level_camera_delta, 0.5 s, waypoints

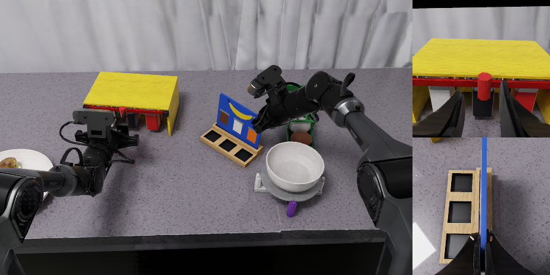R 126 614 703, -49 76 42, 67 2 75, 4. L -217 624 715, 10 13 99, 99 0 -11, 37. Camera 726, 0 69 72, 100 0 0

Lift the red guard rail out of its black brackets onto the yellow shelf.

R497506502498500494496 L500500500500500500501
